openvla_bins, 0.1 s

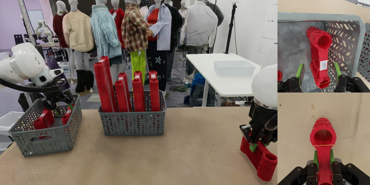R 400 186 564, 6 91 42, 100 -3 -7, 18. L -363 92 830, 36 83 42, 93 -37 -5, 60. Camera 507, -5 -90 -42

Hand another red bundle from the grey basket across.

128 130 129 128 128 128 0 128 134 130 128 128 128 186
